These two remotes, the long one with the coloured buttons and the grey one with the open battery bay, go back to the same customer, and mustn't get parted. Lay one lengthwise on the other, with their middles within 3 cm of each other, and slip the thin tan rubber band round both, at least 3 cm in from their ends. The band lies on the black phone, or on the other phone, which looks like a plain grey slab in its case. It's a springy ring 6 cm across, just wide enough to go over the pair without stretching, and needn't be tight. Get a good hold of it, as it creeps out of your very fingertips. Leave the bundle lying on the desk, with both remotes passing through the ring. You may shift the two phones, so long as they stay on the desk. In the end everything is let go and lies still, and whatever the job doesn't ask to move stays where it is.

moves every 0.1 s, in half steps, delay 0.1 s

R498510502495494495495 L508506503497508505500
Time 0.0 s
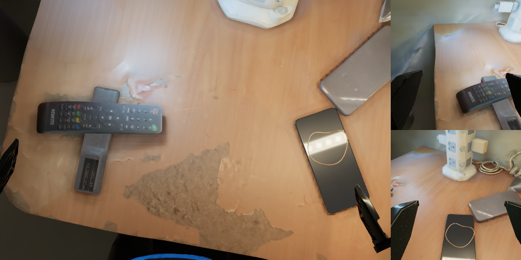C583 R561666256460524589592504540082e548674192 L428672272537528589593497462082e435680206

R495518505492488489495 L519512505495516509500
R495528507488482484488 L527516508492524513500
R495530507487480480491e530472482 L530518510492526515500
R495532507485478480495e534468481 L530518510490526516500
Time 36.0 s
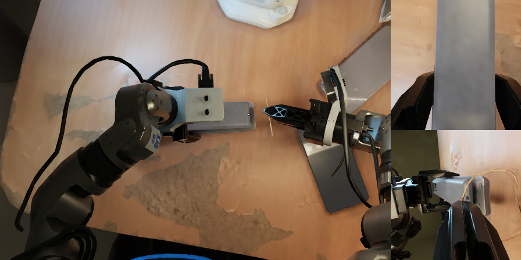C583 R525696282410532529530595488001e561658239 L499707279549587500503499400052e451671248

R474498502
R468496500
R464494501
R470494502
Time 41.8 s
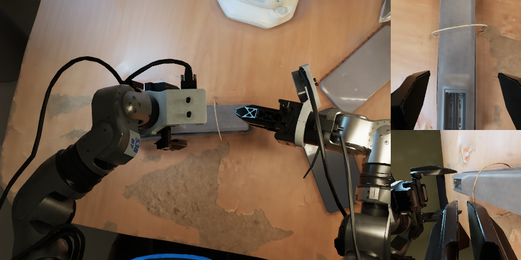C583 R516691281410535528532594487009e557667235 L493699277552585501502499400067e445670247

R519464509 L477464483e466476501
R511482505 L491482493e480482503
R504492501 L500494498
R502494502
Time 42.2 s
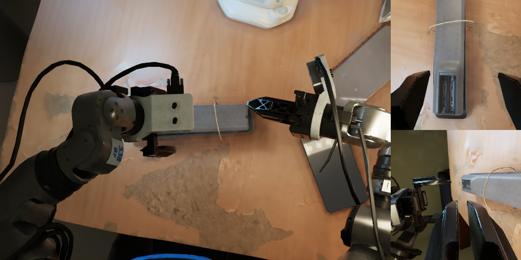C583 R519686283410534528532594487009e558664237 L489694274553585500502499400067e440666247

R500494502 L499498504
R500494502 L497498505
R500494502 L497498505
R500496500
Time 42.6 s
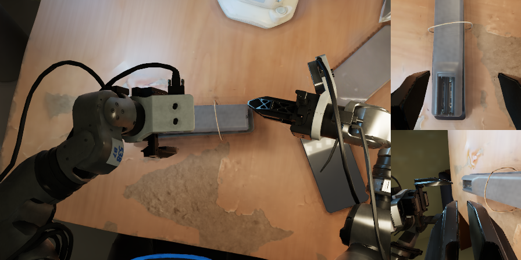C583 R519685283410533528531594487009e558664237 L489693274553585500502499400067e440666247

Re508494499
Re508494497
Re508492497
Re508492497
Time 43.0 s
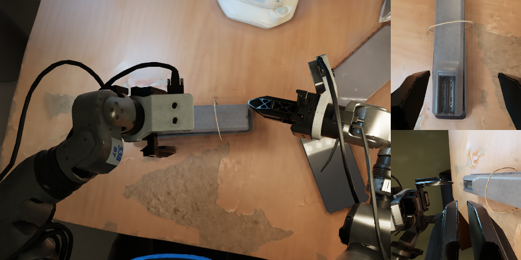C583 R519685283410533529531594487009e557664237 L489693274553585500502499400067e439666247

Re508492497
Re508492497
Re508492497
Re508492497
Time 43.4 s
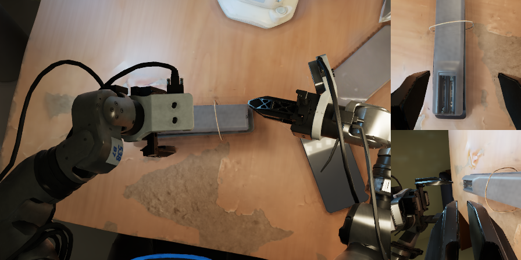C583 R519685283410533528531594487009e557665237 L489693274553585500502499400067e439666247

Re508492497
Re508492497
Re508492497
Re508492499
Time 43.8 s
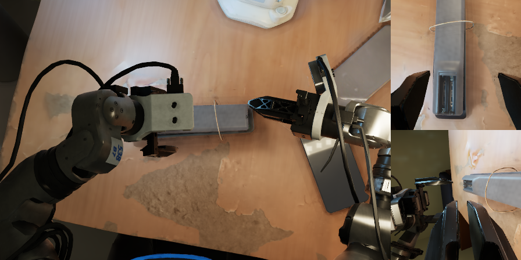C583 R519685283410533528531594487009e557665237 L489693274553585501502499400067e439666247

Re508492497
Re508492497
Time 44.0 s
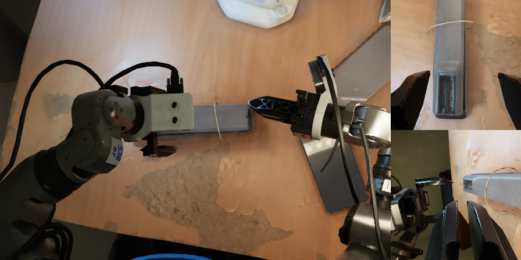C583 R519685283410533528531594487009e557665237 L489693274553585501502499400067e439666247

done
